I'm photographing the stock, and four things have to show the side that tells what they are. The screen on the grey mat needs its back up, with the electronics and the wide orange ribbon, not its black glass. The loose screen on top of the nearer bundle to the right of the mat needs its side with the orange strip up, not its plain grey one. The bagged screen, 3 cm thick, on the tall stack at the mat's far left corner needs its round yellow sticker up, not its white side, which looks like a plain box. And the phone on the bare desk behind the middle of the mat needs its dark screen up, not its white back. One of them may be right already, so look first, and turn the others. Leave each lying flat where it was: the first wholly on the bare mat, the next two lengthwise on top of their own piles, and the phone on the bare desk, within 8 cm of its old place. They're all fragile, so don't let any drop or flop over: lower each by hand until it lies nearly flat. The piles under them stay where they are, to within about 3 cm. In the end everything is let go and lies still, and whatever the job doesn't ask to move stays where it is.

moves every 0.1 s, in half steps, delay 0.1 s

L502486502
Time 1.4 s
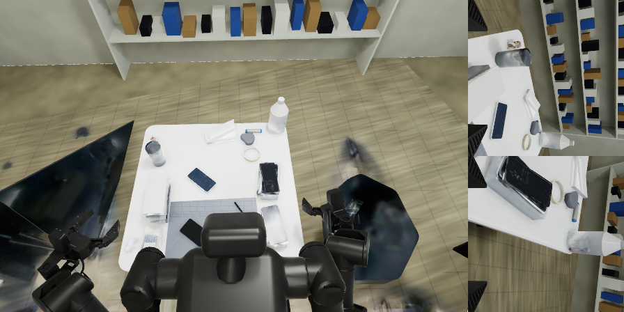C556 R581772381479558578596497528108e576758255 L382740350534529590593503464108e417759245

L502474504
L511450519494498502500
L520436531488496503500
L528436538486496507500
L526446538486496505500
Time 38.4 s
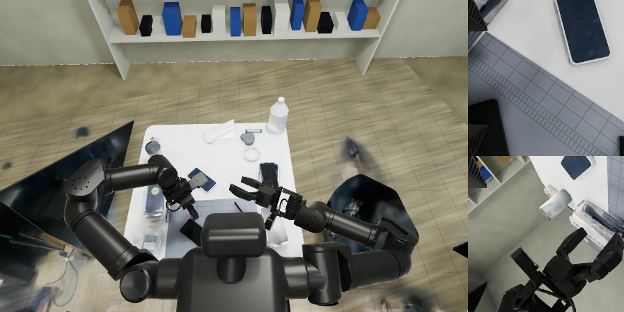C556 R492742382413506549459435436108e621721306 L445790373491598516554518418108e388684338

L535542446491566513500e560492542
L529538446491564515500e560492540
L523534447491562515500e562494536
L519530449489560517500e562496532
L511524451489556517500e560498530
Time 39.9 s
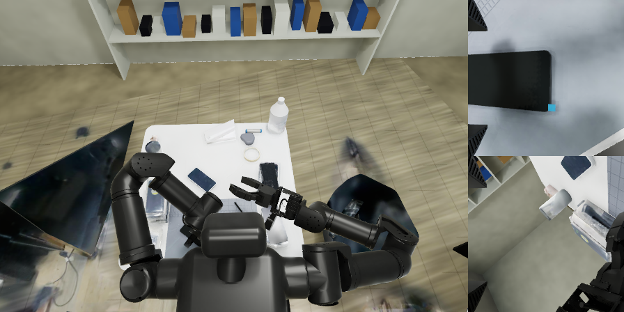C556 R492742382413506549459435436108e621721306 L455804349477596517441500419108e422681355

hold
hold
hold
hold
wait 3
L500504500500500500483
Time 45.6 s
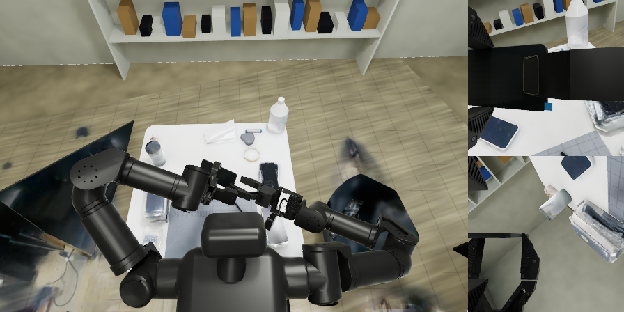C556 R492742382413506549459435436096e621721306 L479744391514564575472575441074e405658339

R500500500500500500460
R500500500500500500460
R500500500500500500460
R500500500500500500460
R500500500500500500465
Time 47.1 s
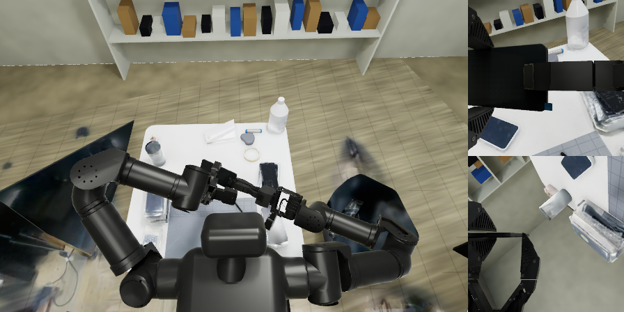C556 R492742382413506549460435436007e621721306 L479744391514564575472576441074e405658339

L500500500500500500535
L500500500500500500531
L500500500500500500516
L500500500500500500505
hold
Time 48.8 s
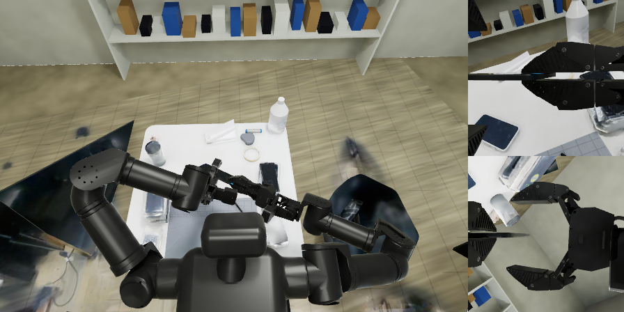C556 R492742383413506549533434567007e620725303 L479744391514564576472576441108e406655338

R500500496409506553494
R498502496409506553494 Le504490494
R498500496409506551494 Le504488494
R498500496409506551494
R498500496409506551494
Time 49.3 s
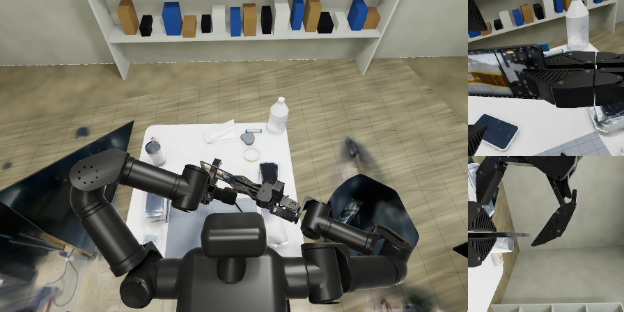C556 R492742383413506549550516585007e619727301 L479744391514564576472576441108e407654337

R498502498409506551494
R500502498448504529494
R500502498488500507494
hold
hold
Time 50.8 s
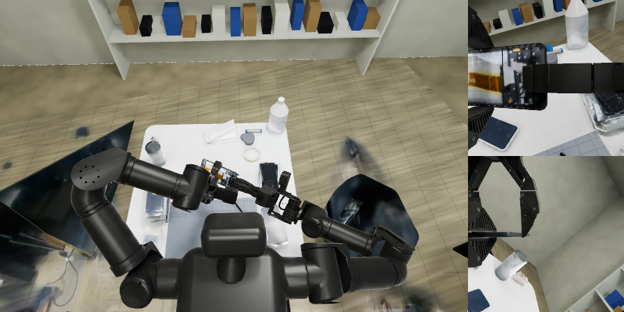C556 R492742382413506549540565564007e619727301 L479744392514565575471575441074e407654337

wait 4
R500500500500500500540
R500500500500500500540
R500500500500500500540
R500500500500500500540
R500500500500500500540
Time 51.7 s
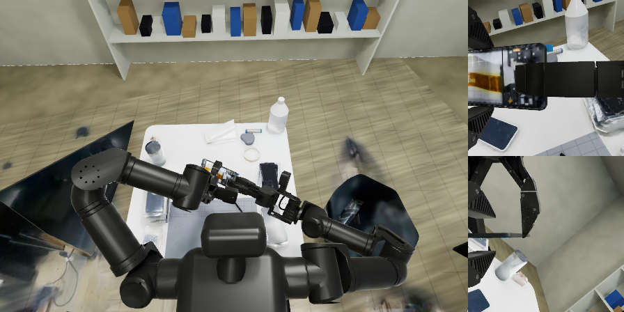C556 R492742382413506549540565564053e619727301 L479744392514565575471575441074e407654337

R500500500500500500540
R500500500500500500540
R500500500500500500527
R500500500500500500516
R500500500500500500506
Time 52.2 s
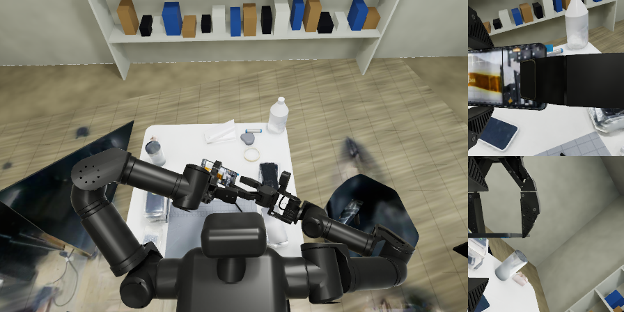C556 R492742382413506549540565564107e619727301 L479744392514565575471575441074e407654338

hold
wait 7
L496518494496500502490e504506506
L485566475483502511490e511518519
L471624448467506524490e522536535
L455666419452508533490e531554548
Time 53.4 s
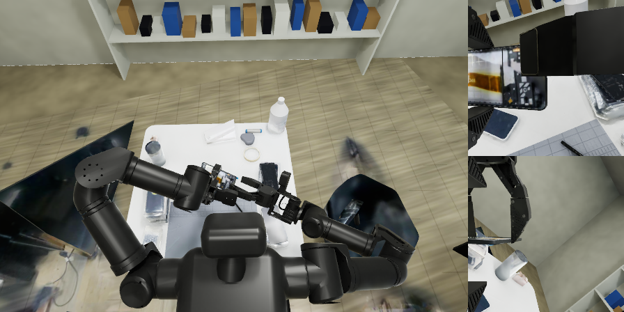C556 R492742382413506549540565564108e619727301 L477753389511571570467569435074e409657340

L438682392444510539490e537566552
L426678371441510541490e539574550
L418656363445512541490e539578544
L422624371452512537490e536574536
L436588392462510530490e529560526
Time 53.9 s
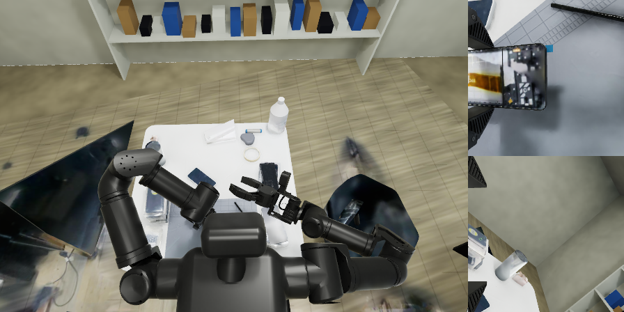C556 R492742382413506549540565564108e619727301 L461793361487594530445518419074e417672351

L460550431477506521490e521540515
L484520471489504509490e510518507
L496504496
hold
hold
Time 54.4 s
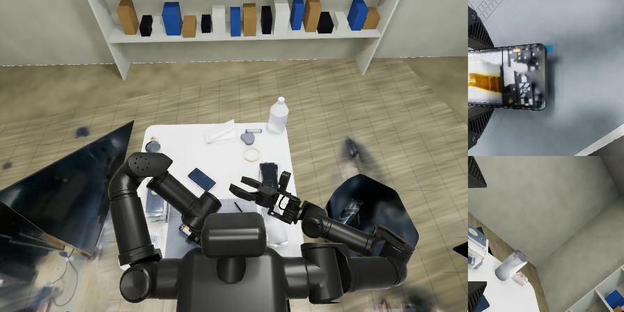C556 R492742382413506549540565564108e619727301 L454803349477596517440500420074e421680354

hold
L500512500
L500524500
L500522496
L500516496
L500516500
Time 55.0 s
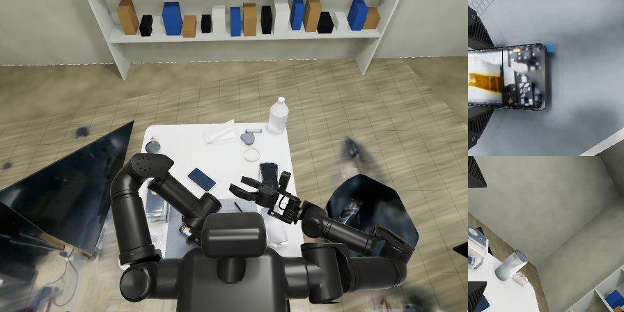C556 R492742382413506549540565564108e619727301 L454806349477596517440500420074e421682355

L500514498
L500510496
L500504498500500500518
L500502500500500500518
L500502500500500500515
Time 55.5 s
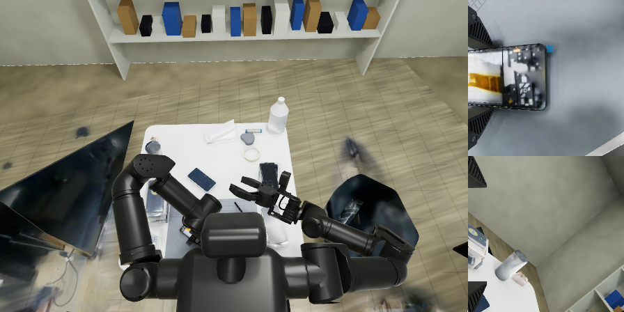C556 R492742382413506549540565564108e619727301 L454808349477596517440500420079e422684355

L500502498500500500507
hold
hold
hold
hold
L504484502500500500518
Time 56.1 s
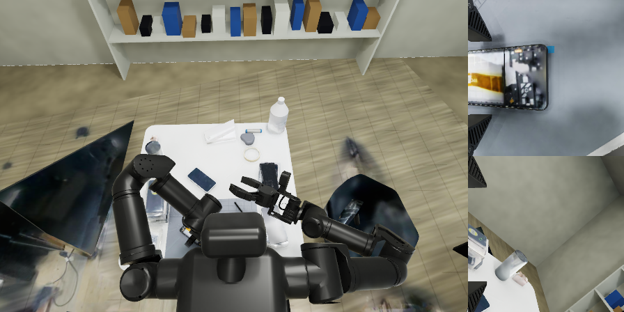C556 R492742382413506549540565564108e619727301 L454808349477596517440500420090e422684355

L508470506502500498518
L526450528508508492515
L540440542513514489507
L543444547513512489500
L540454542508508492500
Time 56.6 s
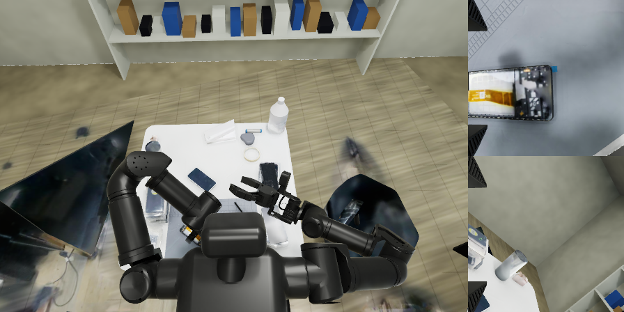C556 R492742382413506549540565564108e619727301 L459799354483596523436507423108e421677354

L523474525504506496500
L509490513e494498498
Le492508502
hold
hold
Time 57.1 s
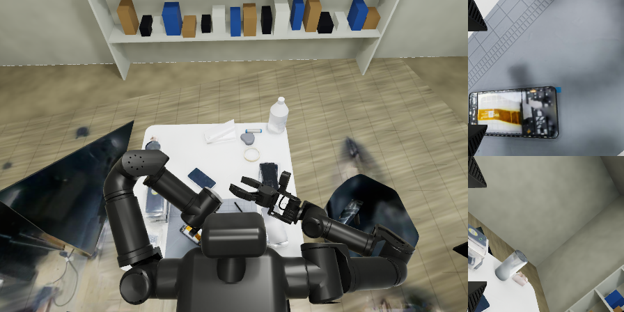C556 R492742382413506549540565564108e620727301 L463794359486595526434511426108e420672352

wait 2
R506482498
R510464495498502498500
R537442486495504488500
R558426475493506480500
R557434477497504480500
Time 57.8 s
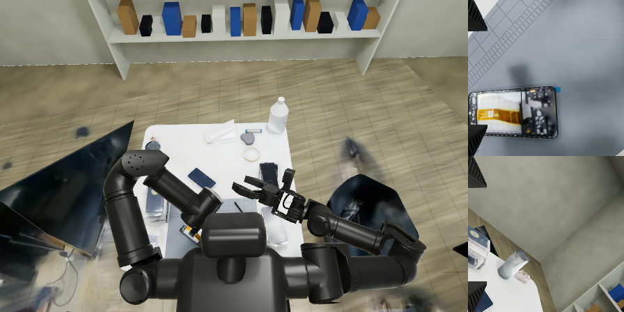C556 R499732379415514550546566559108e624714300 L463794359486595526434511426108e420672352

R543454477499502486500
R525480489500502492500
R508494496
hold
hold
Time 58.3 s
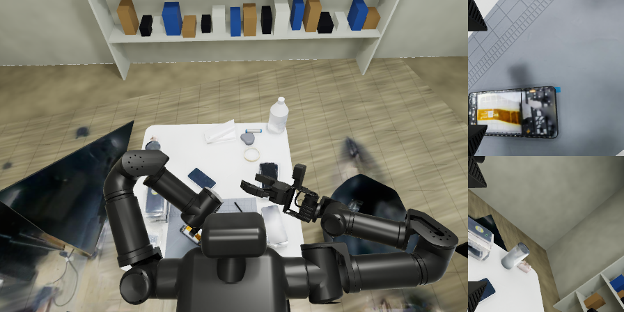C556 R504727376416520551551563559108e629691298 L463794359486595526434511426108e420671352

L509498515504502496500e498496498
L531488552517510487500e496484494
L560472596530520474500e495466486
L582448631542528464500e493450478
L594420644550536461500e494442472
L596394632552544461500e492436465
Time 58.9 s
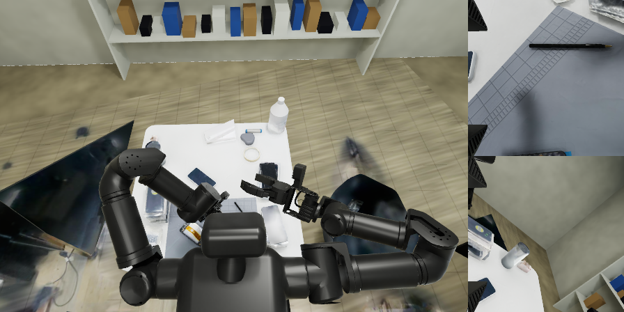C556 R504727376416520551551563559108e629691297 L479787379514586549428542445108e419666349

L592376608550548463500e492434459
L576372575544548467500e493436457
L558380542538546472500e493442457
L537398516529540480500e492450459
L520424503521532487500e494462468
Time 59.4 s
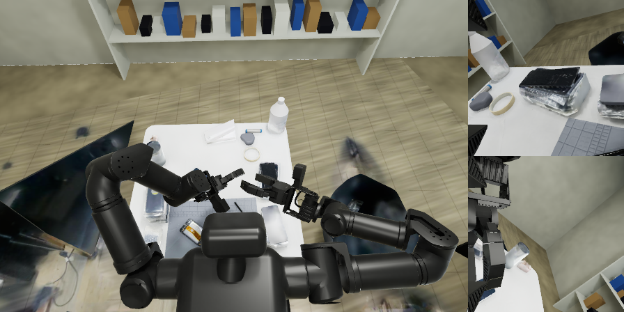C556 R504727376417520551551563559108e629691297 L502757397562552559436577500108e417652340

L506454500512520493500e497476478
L498482504506506498500e501490490
L498496504
hold
hold
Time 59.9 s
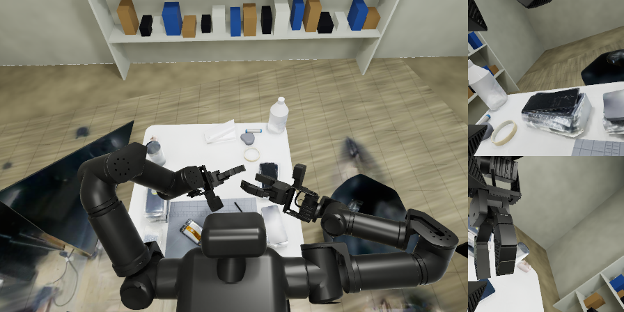C556 R504727376417520551551563559108e629691297 L504749398571544555440579514108e416647336

hold
R502506502498502498500e500502500
R510524507494506496500e500506500
R517548509487510491500e500516500
R525574512481514485500e500526500
R529590510477516479500e498532504
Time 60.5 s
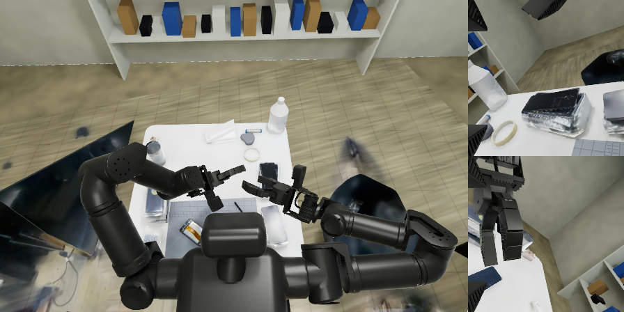C556 R507734378421528555558563551108e629693298 L504749398571544555440579514108e416647336

R532604504473518474500e498536508
R535614492472516472500e495540514
R535620478472514468500e493538518
R538624466470510462500e491538523
R537618456472506460500e488534531
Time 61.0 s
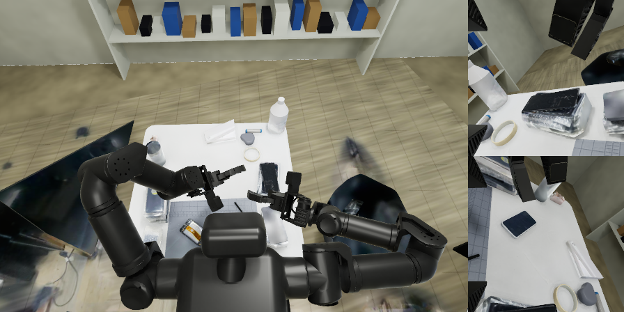C556 R518762377442560555580553526108e628702300 L504749398571544555440579514108e416647336

R541606454476504459500e486528535
R545594449479500457500e486522539
R549578451483496455500e484516539
R551564459487494457500e484512537
R548548467490492461500e486508535
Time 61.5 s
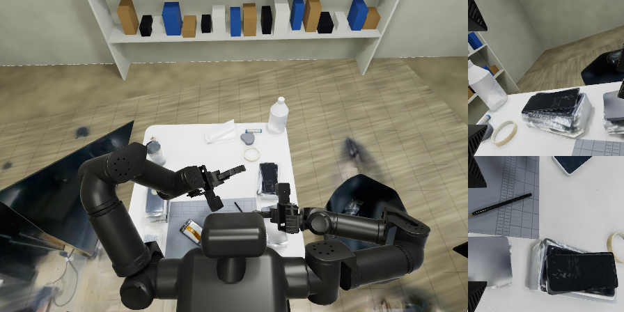C556 R531787365474587542596521516108e624708308 L504749398571544555440579514108e416647336

R544534475492492467500e488504529
R533522482495494476500e491502521
R521514489497496486500e493502514
R506508494498498494500e498502508
R500504498
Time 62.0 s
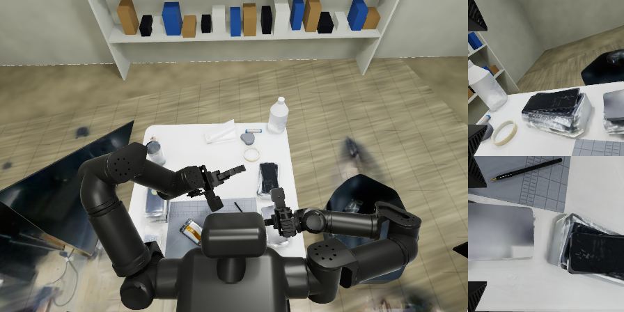C556 R540793360492592538598501520108e622708313 L504749398571544555440579514108e416647336

R498502498
hold
hold
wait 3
R496510498500500500487
R494516500500500500487
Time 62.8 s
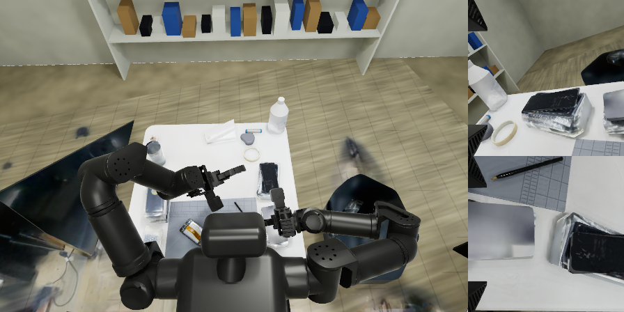C556 R540793360492592538598500520108e622709314 L504749398571544555440579514108e416647336

R494518498498500500489
R496510498500500500494
R498510500
R498514498
R496516498
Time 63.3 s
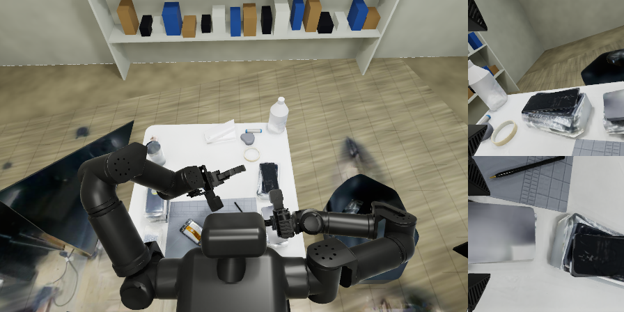C556 R539796361493592538598500520095e621710315 L504749398571544555440579514108e416647336

R496514498
R498508498498500500460
R498504498498500500460
R498502498500500500460
R502502500500500500460
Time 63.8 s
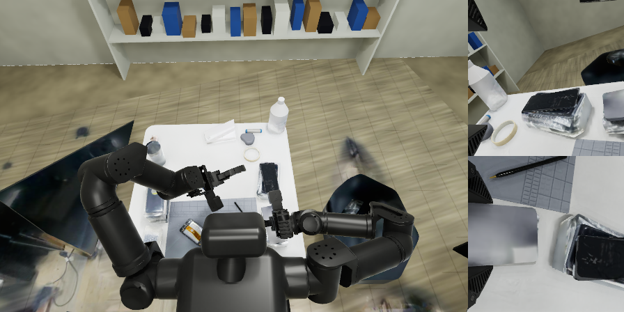C556 R538798360492592537598500520079e620711316 L504749398571544555440579514108e416647336

R502502500500500500460
R500502498500502500460
R500502498
R502504498
hold
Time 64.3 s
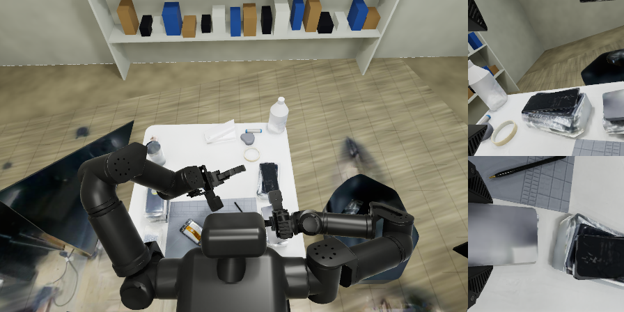C556 R538798360493592538598500519079e620711316 L504749398571544555440579514108e416647336

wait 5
R500484500
R500466502
R493446522498510506490
R488436537497522514490
R483442549497530518490
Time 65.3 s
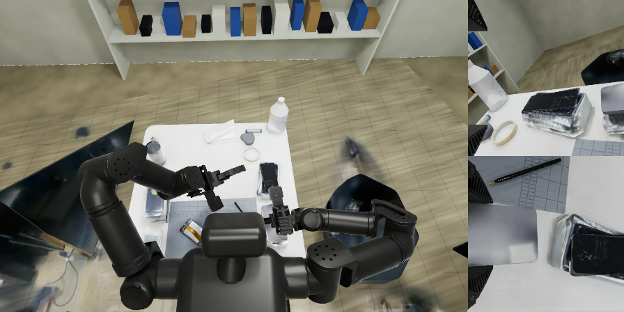C556 R538792361492593535599503514079e621710316 L504749398571544555440579514108e416647336

R483456547497532516490
R481468549495532516490
R477472549495530518490
R479476551495532518490
R479478549495532518490
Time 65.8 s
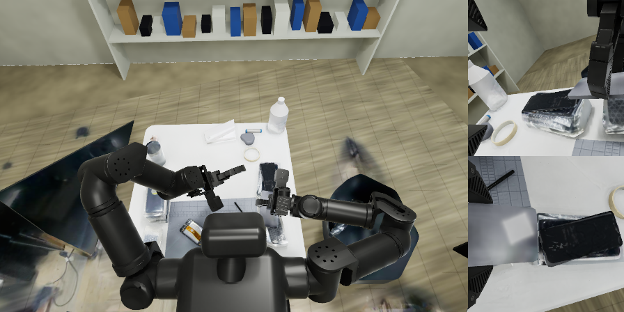C556 R533783373487594533597518485079e619709321 L504749398571544555440579514108e416647336

R479480549495530518490
R479480549495530518490
R477478551495532518490
R475478549495532518490
R475480549493530518490
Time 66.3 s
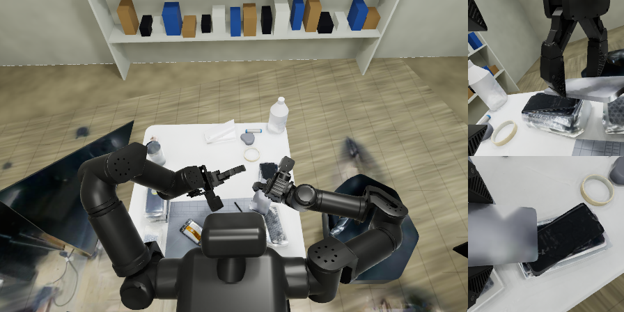C556 R528778385482593532585531457079e614711327 L504749398571544555440579514108e416647336

R477480547493530518490
R477476549495532518490
R475474549493532518490e472498532
R473470548493530518490e470496536
R475462553495530516490
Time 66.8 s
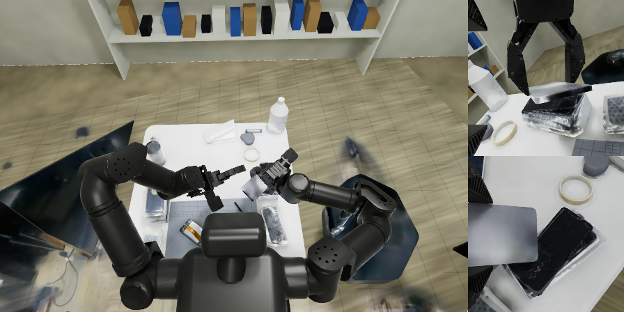C556 R523773396477592531564538433079e608713334 L504749398571544555440579514108e416647336

R471452550495532518490
R471442550495532518490
R476442539497524514490
R480448527497516510490
R489470513500508506490
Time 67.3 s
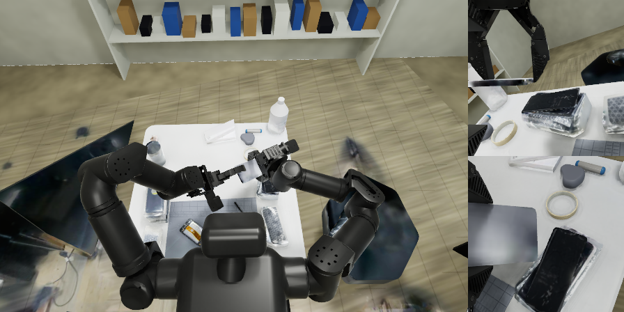C556 R516760407473590533539541418079e600712341 L504749398571544555440579514108e416647336

R496486508
hold
hold
L500500500500500500460
L500500500500500500460
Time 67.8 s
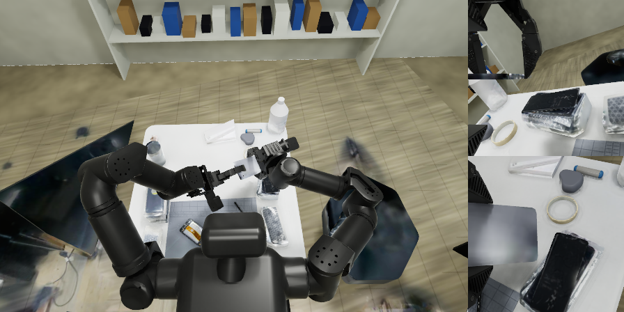C556 R516759408472590534538542418079e599711343 L504749398571544555440579514106e416647336

L500500500500500500460
L500500500500500500460
L500500500500500500460
L500500500500500500460
L500500500500500500460
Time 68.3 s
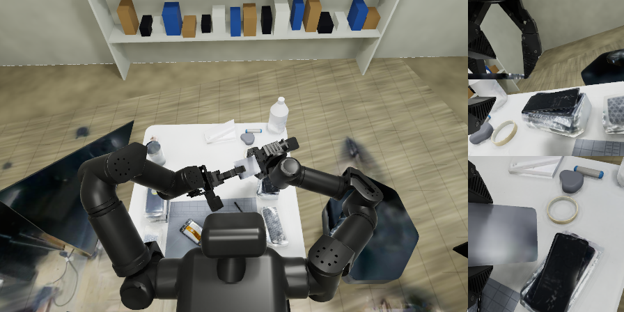C556 R516759408472590534537543418079e599712343 L504749398571544555440579514043e416647336

L500500500500500500465
L500500500500500500477
L500500500500500500491
L498502500498500500494
L498502500498500500494
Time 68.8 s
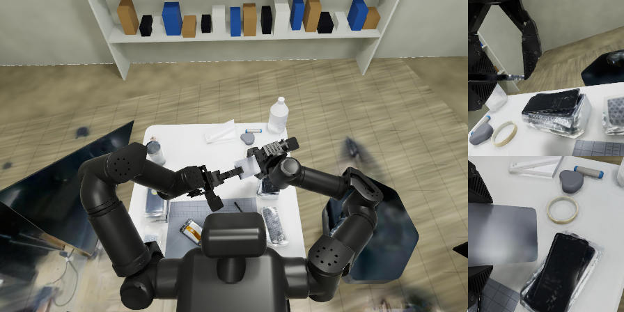C556 R516759408472590534537543418079e599712342 L504749398571544555440579514007e416647336

L498500500500500500494
hold
hold
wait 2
R500500500500500500530
R500500500500500500530
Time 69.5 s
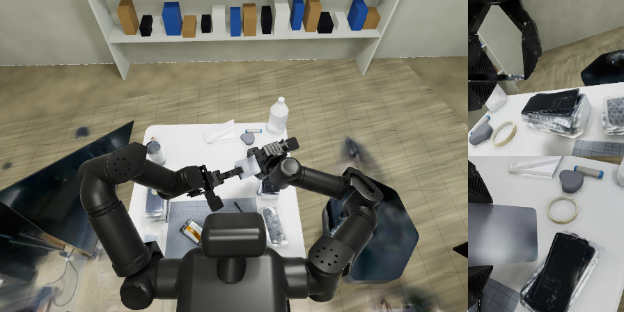C556 R516759408472590534537543418080e599712342 L504749397571544555440579514007e416647336

R500500500500500500527
R500500500500500500514
hold
hold
hold
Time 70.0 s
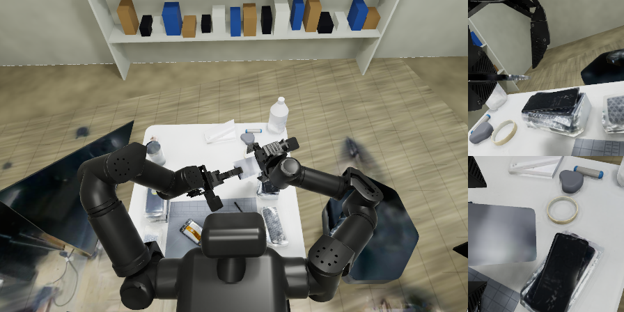C556 R516759408472590534537543418108e599712342 L504749397571544555440579514007e413650336

hold
L500500500467480474494
L500500500435460450494
L502500500423454439494
L506498498425454439494
L504502498425454439494
L506502498425454439494
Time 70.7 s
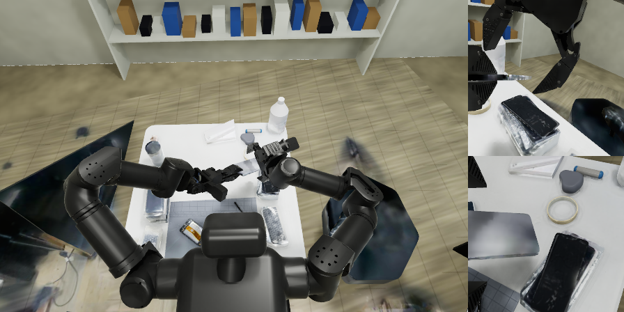C556 R516759408472590534537543418108e599712342 L503748398570544555486585450007e398662337

L504502498423454439494
L504500498423456439494
L502502498425456439494
L502502498425454441494
L502502496423454441494
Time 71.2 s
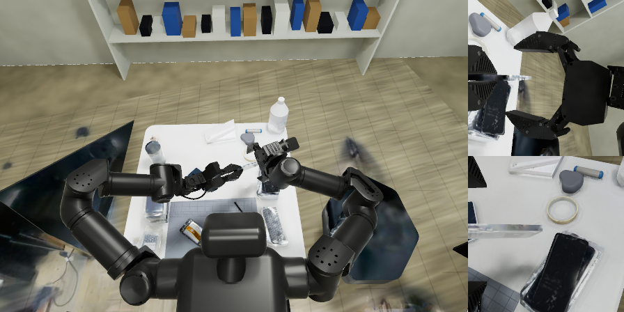C556 R516759408472590534537543418108e599712342 L503749398571544555555515418007e386680335

L506500494425454439494
L504502494425454439494
L504504492425456441494
L504500494425456441494
L506498494425454439494
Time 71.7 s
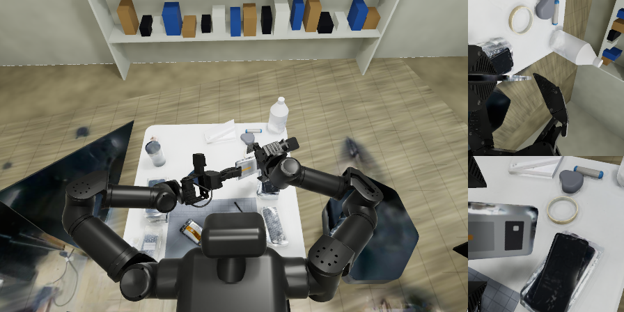C556 R516759408472590534537543418108e599712342 L503749398570545555570441458007e382692334

L506498494458474465494
L506498492489494489494
hold
hold
hold
